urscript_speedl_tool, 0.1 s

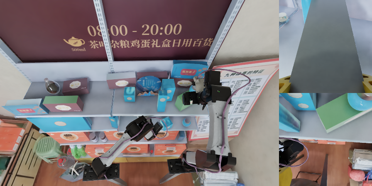R 282 679 418, -4 89 45, 100 0 8, 94. L 11 1145 502, -34 43 84, 93 2 37, 53. Camera 1244, -2 83 56, 100 2 0

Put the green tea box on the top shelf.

speedl(in_tool([0.000, 0.000, 0.000, 0.00, 0.00, 0.00]), a=5) # right
rq_move(0) # right
speedl(in_tool([0.001, -0.004, -0.001, -0.01, 0.01, 0.02]), a=5) # left
rq_move(156) # left
